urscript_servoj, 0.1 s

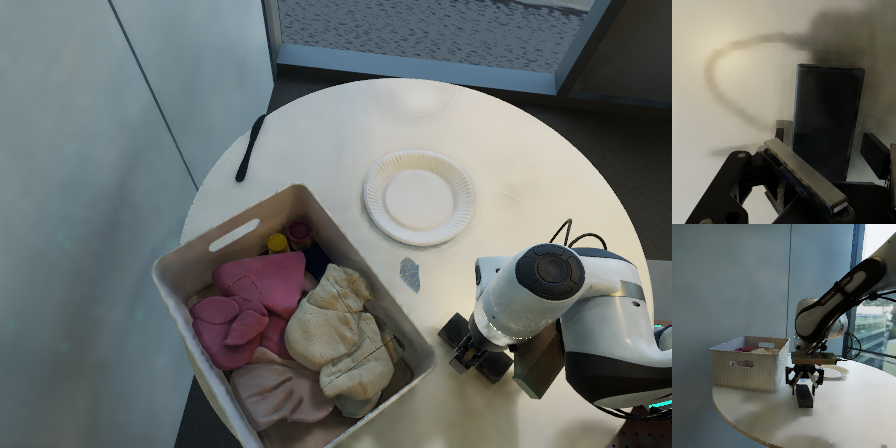R joints -8 -19 12 -151 4 132 41, 405 32 20, 0 0 -100, 64 77 0, 72. Camera 629 255 865, 4 -46 -88, -100 -8 0
servoj([-0.1334, -0.3358, 0.2142, -2.6335, 0.0730, 2.3093, 0.7109])
rq_move(45)

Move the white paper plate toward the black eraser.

servoj([-0.1330, -0.4224, 0.1720, -2.5916, 0.0944, 2.1937, 0.6605])
rq_move(162)
